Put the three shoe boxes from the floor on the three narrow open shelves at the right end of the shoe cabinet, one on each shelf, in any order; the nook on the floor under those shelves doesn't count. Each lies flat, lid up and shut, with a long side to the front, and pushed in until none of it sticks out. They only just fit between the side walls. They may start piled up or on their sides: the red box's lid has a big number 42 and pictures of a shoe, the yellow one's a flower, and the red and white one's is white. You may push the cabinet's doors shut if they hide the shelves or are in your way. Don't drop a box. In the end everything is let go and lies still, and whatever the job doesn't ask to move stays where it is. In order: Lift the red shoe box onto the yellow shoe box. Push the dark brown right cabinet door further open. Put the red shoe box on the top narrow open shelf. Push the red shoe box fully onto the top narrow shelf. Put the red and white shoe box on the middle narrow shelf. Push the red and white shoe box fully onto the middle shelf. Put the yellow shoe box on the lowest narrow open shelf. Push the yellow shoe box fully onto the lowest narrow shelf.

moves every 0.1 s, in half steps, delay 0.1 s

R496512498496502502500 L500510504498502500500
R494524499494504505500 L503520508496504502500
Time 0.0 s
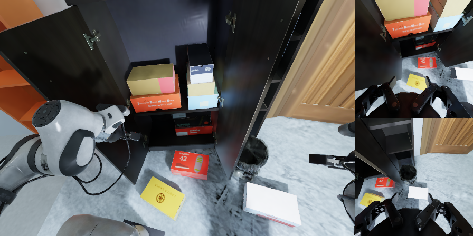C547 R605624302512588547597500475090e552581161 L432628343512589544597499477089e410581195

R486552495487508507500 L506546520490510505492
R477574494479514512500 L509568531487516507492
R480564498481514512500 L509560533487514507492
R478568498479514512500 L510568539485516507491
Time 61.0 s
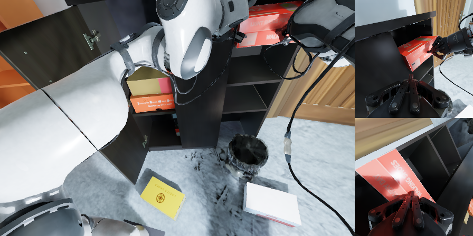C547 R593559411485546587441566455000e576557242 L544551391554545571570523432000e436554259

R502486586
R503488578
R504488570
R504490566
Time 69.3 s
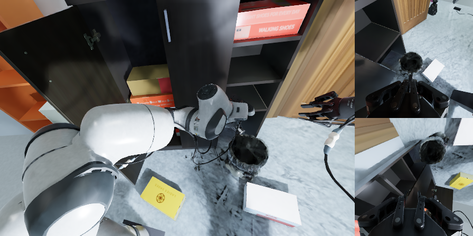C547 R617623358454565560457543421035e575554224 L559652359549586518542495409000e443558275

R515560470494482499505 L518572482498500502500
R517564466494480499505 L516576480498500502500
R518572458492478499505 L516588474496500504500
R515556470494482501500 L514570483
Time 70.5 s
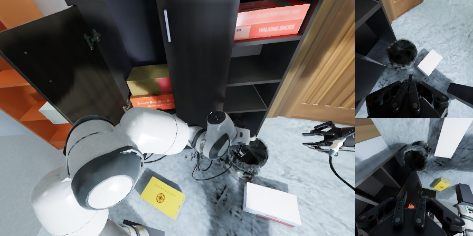C547 R623651340444570543469531410040e584555232 L561684346542590508540489409000e451565287

R517560468494480503505 L516574478498496500500
R517564464494480501505 L516578476498496502500
R520572458492478501500 L515586470498498502500
R517554470496482500500 L516566476
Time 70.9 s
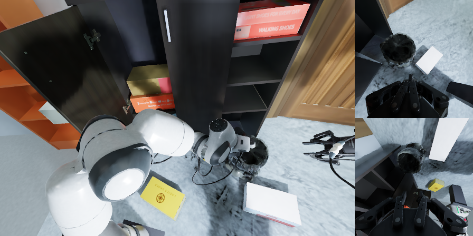C547 R625661334441572537474526407045e588557235 L562695341540592505540487409000e455569290

R519558468496482502500 L516570476498498500500
R521562464494480503500 L516576474498498502500
R522572456492478503500 L515586470496498502500
R519554470494482503500 L518566478
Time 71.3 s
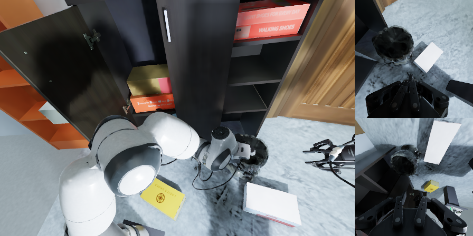C547 R627671328438573531479522405045e592558238 L562705337537593502540486409000e460572293

R521558470496482502500 L522570478498498500500
R523562468498482502500 L524576478498498500500
R529572463496482502500 L526586474496498502500
R526556474498486502500 L524568480
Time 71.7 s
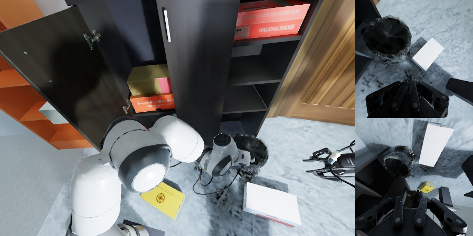C547 R629680322436573525483519403045e596560242 L562715332534594499540484410000e464577296

R526562472500488502506 L526572478498496500500
R528566471500488500506 L526576478498496500500
R531576463502488500505 L526586472496498500500
R528562473502490500500 L524568478
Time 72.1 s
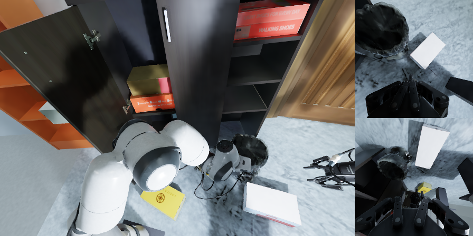C547 R631689316434572523485517403051e601563245 L563726327532595496540483410000e470583298

R526566472504492500500 L526574478498498500500
R527572467504494498500 L524580478498498500500
R527580463506496497500 L526588472498498500500
R520564472506496497500 L524570478
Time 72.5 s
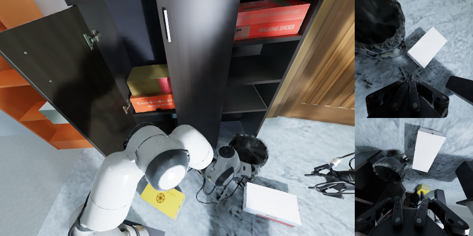C547 R634698311434572522485516402051e605566247 L564736323529595493540481410000e474589300

R518566472508498499505 L524574480498496498500
R520570472510502499505 L524576480
R521580470514506499505 L524584478498496500500
R516562478512504499500 L523568484
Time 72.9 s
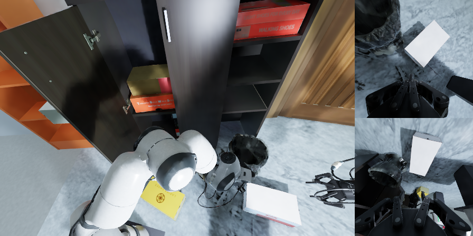C547 R636708305435572524484518403056e610569249 L564746319528596491540480411000e479596301

R516568476514506501500 L524570482
R518570478516508499500 L525572484
R522580472518512498500 L522578482
R516564478514508499500 L521562486
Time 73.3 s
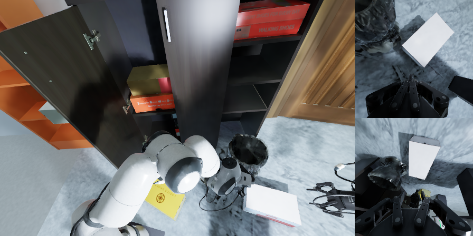C547 R639718300437571530479522405056e615573250 L565756316526596489540479411000e483604302

R516568476516510499506e541540514 L521566486
R520572476518514496506 L521566486502496496500
R522582472522516494505 L521574486
R516566478518512496500 L519558488
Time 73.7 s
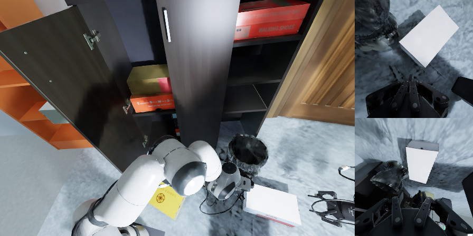C547 R641727295440569540471528408062e621578250 L565765314526596489540479411000e486611302

R516570474518514496500 L521562488502496496500
R520574476520516496500 L521564486502496496500
R524582474524520494500 L521572486501496494500
R518566482520514496500 L519558488501496494500
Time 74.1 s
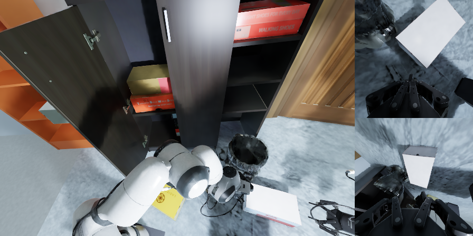C547 R643737289445567550463534414062e628584249 L566773312525596489541479411000e489618302

R520572482520516496506 L519562488501496494500
R525576486522518494506 L519566486503498494500
R529586483526520494505 L521572486503498494500
R525570490522514494500 L519558488503498494500
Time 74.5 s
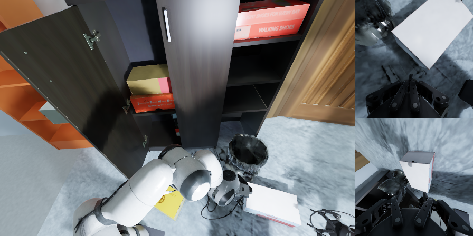C547 R644746283452563561454541421068e636592246 L566781310525596489541479411000e490625301

R525576488522516496500 L519540492503498494500
R527578491524518496500 L518522496503498494500
R529586489528520493500 L516510501504498496500
R524568496524514494500 L514504499
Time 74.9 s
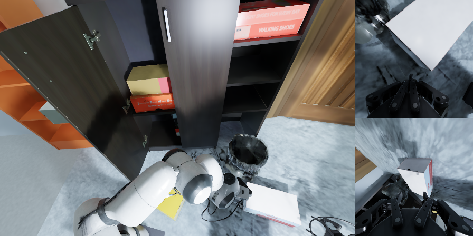C547 R647757278459559570447547429068e643602241 L567787309526596489541479411000e492631301

R524576496522514494505 L512504497
R528582499520514494505 L508506495
R528586501520514494500 L504506496
R527596506518510494500 L502506498
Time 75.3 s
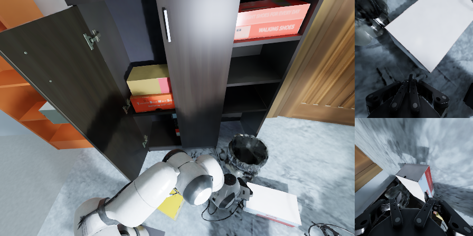C547 R649768274466554577441552438073e649616235 L569787309527596490541479411000e492632300

R525596508518508494500
R523590512515506493500
R520570516513504493500
R518558518511502493500
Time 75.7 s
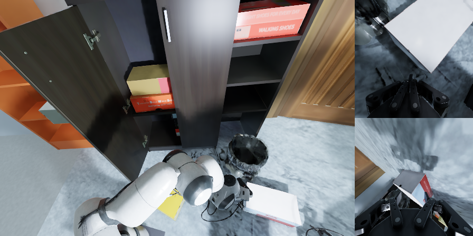C547 R651779273469551580439554442073e652627232 L569787309528596491541479411000e492633300

R516546519509502493500
R516540521509502493500
R514536519509500493500
R514532517509500493500
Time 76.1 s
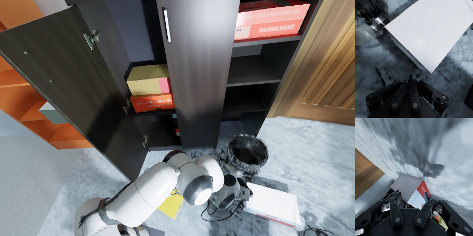C547 R652785274470550581439555443073e653634231 L569787309528596491542479411000e492633300

R511530515510500495500
R509528515510502495500
R509528515508502495500
R509526515508502495500
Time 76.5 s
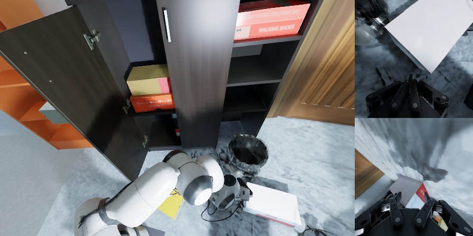C547 R652788274470550581439556443073e653637231 L569787309528596491541479411000e492633300

R509520515508502495500
R507516515508500495500
R507512515508500495500
R507508513508502495500
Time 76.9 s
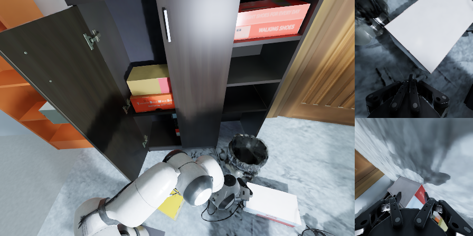C547 R653790274471550581439556444073e653639231 L569787309528596491541479411000e492633300

R505508514508502495500
R505508514508502495500
R503508512508500495500
R503506508
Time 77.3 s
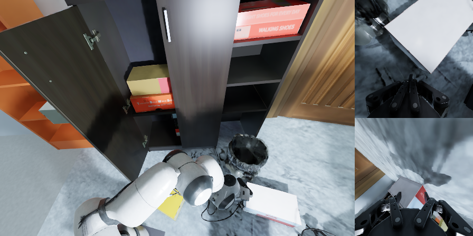C547 R653791275471549582439557445073e652640230 L569787309528596491541479411000e492633300

R502504504
hold
hold
hold
